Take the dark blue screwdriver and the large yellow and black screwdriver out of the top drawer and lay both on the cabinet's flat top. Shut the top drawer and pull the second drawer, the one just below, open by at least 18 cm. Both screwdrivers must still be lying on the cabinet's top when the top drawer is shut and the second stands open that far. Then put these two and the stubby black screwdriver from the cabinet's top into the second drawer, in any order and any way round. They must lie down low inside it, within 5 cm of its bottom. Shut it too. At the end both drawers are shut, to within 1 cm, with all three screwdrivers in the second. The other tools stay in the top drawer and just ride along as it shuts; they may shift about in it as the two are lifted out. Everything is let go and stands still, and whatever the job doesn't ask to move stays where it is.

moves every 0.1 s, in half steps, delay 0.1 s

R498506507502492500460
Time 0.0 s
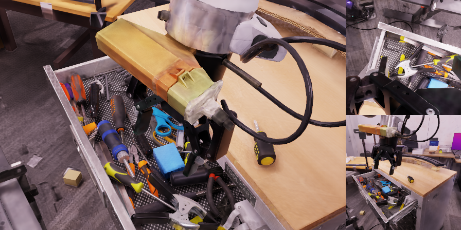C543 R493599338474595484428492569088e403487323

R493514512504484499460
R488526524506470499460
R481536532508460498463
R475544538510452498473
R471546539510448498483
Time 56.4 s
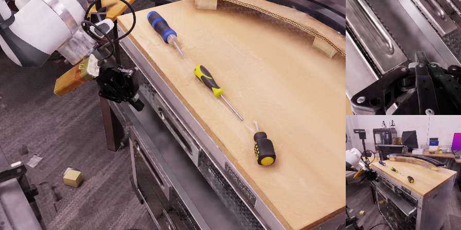C543 R479659429562575479430566527000e411514382

R478568528501484529500
R462552522498486525500
R454534514496488524500
R451520509493490520500
R441516503493490522500
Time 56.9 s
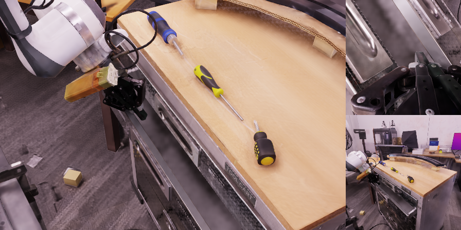C543 R479666430555581481421558519000e416517383

R429516496490488525500
R418514488489488528500
R403510475482484534500
R392508464477482539500
R383504456474480542500
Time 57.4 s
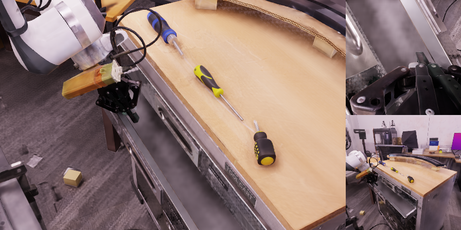C543 R472668428545586477412547505000e419516381

R380502452474478542500
R387500455475480538500
R394498459478482535500
R406496462486488524500
R417494468491494515500
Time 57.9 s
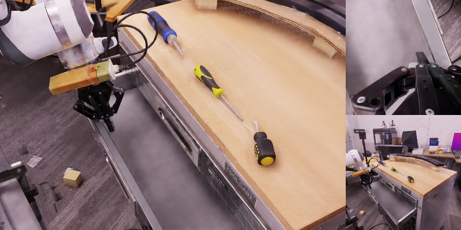C543 R459670422531590468405528488000e421514378

R427492471496498509500
R436490477500502506500
R443490480
R447490480
R448490482
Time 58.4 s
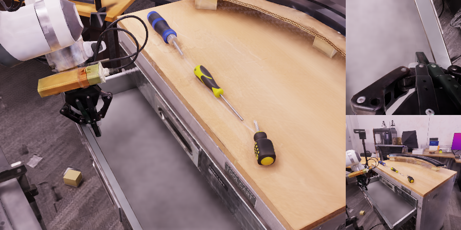C543 R452670418528590466404524484000e421513377

R448490482
R447490485
R449490486502506501500
R454490489502506501500
R459490492504506501500
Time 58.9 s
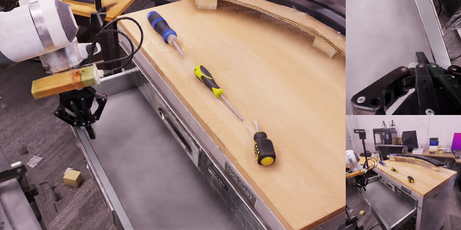C543 R449670416528590465404523483000e420512376

R464490495504506501500
R464490495504506501500
R464490497504506501500
R466492496504506501500
R468492498
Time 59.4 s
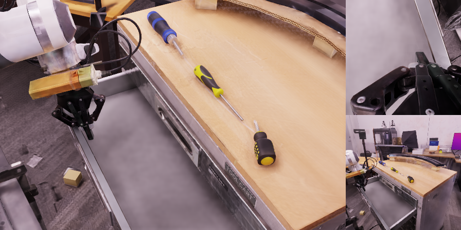C543 R448670415527590465404523484000e419511376

R475494500
R482496503
R487496505
R489498505
R493498504
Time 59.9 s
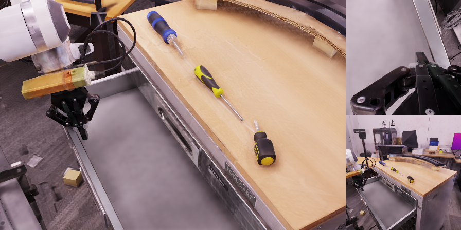C543 R445669415526590466404523486000e418510375

R495500503
hold
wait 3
R502476500502496501500
R504452499503494503500
R517410494506490509540
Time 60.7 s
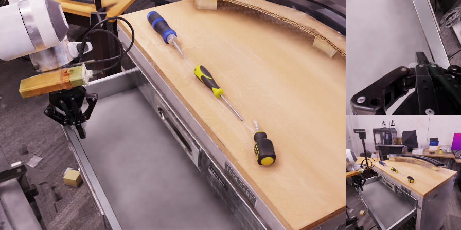C543 R444668416526591467404523486000e417508374

R531374486509484512540
R555352471510482514540
R574340460511480512540
R583340454511480512539
R582344450511478512531
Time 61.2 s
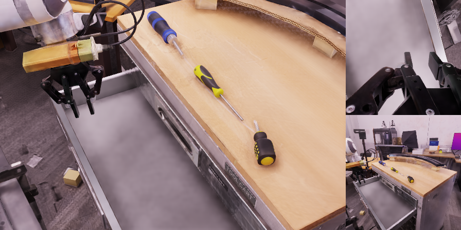C543 R450645414520595476403516481040e411496356

R583350454509478512521
R588354457509476512512
R591382468507478513500
R595408477507480511500
R597430485507480511500
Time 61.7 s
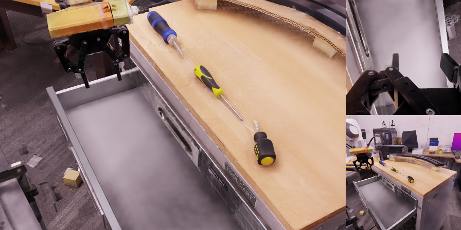C543 R463623409515598485404510472061e403488339

R579454494502484508500
R585470503502486508500
R594482511502486510500
R610488517503484512500
R599496514501488510500
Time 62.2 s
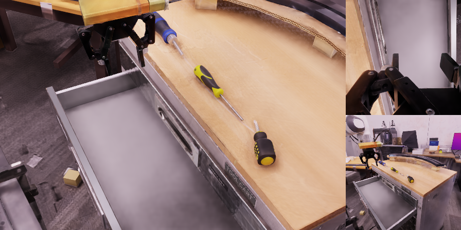C543 R475615409512599492406508466061e403488336

R604504519499488511500
R607510522501486510500
R616512526501486510500
R600510520500488508500
R602512517500488508500
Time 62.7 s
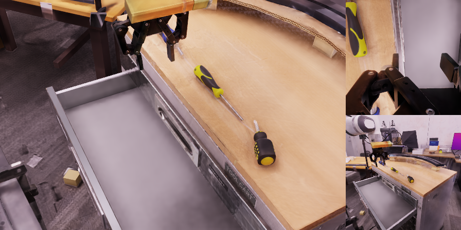C543 R489615413507600497408505461061e411490342

R595512517500488508500
R593510515500488508500
R587510511498488509500
R579510509498490509500
R561510503498492507500
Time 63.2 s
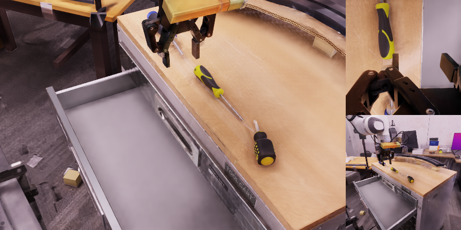C543 R501615416504600499410503457061e419494347

R556508502497492505500
R549508500497492505500
R549506498497492505500
R548506496499492504500
R550508495499492504500
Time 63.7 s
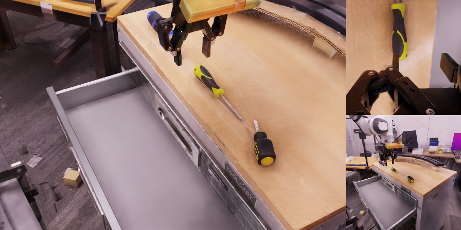C543 R506616418502600500411502455061e424497349

R548508494499494504500
R546508494497494505500
R540508494497494503500
R533508493497494503500
R529508491497494503500
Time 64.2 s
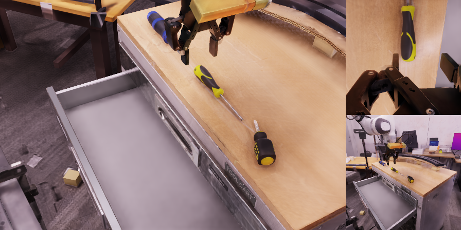C543 R509616419501600501411502455061e426498350

R528508489497494503500
R528506489497494503500
R528506489497494503500
R525506492
R519506493
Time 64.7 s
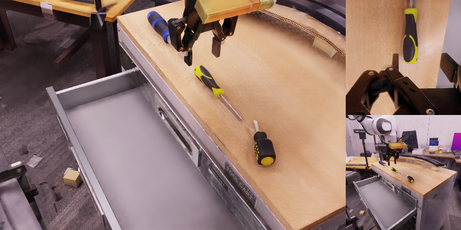C543 R511616418501600501412501453061e427498351

R510504498
hold
hold
R496498499
R496498499
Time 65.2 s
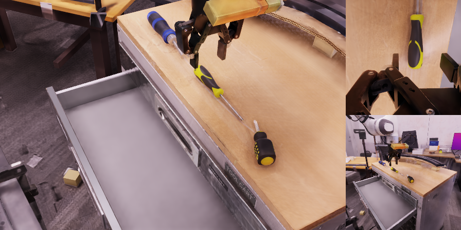C543 R513617418500600500412500452061e429500351

R496498499
R496498499
R496498499
R496498499
R496498499
R496498499
R496498499
R497498497
R497498497
R497498497
R497498497
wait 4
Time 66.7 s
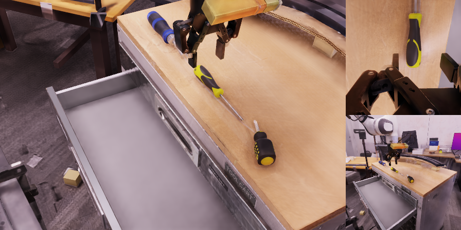C543 R513617418500600500412500452061e428500351

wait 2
R510518499
R516536500
R521552501
R524566504
R522556507
R518552508
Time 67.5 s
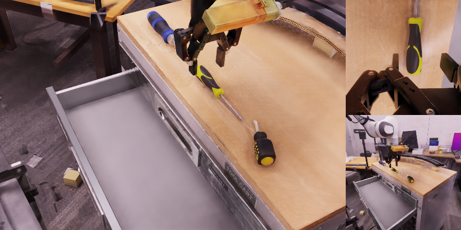C543 R513622417499600499412499452061e430501352

R517544508
R517532508
R517526508
R514520507
R514516507501498498460
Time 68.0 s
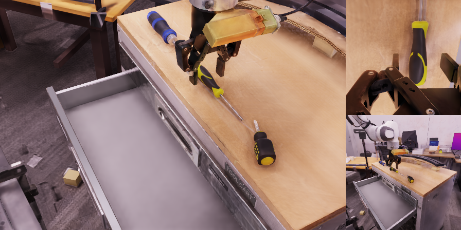C543 R513627417499600499412499453061e432503354

R514514507501498498460
R514514507501498498460
R514514507501498498460
R514514507501498498462
R514514505501498498471
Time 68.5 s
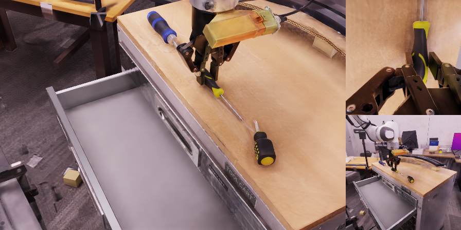C543 R514628417499600499412499453026e432503354

R512512505502498500476
R509512504500498500476
R509512502500498500476
R509512502
R509512502
R509512502
R509512502
R509500502
R509490502
R509480502
R507472502
R505472503
